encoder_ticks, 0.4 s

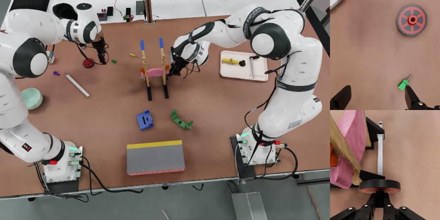R joints 19 30 21 -122 56 161 -109, 455 -97 44, -1 53 -85, 100 6 2, 17. L joints -42 23 20 -114 -8 134 -113, 555 307 113, -2 4 -100, 99 10 -1, 88. Camera -264 -18 1050, 42 -2 -91, -8 -100 -1
2267,2387,2283,660,2690,3877,807,17,1571,2311,2271,748,1956,3572,761,88

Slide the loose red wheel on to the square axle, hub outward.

2267,2387,2283,660,2690,3877,807,0,1524,2506,2344,977,2115,3383,646,89
